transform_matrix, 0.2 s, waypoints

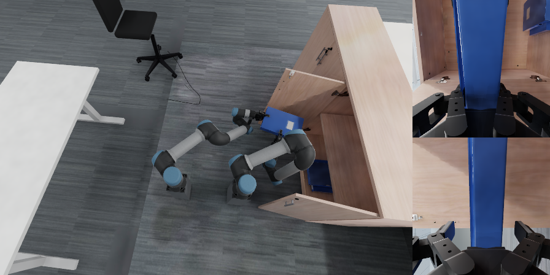R 478 -531 446, 96 -29 -1, -1 0 -100, 85. L 620 -437 446, -8 -100 0, 0 0 -100, 35. Camera -269 -6 1855, 41 4 -91, 11 -99 0
right matrix: -0.287 -0.008 0.958 0.478 -0.958 0.001 -0.287 -0.531 0.001 -1.000 -0.008 0.446; gripper: 0.085
left matrix: -0.997 0.002 -0.078 0.620 0.078 0.000 -0.997 -0.437 -0.002 -1.000 0.000 0.446; gripper: 0.035

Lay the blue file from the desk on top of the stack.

right matrix: -0.287 -0.006 0.958 0.481 -0.958 0.000 -0.287 -0.532 0.002 -1.000 -0.006 0.446
left matrix: -0.997 0.002 -0.078 0.620 0.078 -0.001 -0.997 -0.437 -0.002 -1.000 0.001 0.446; gripper: 0.000
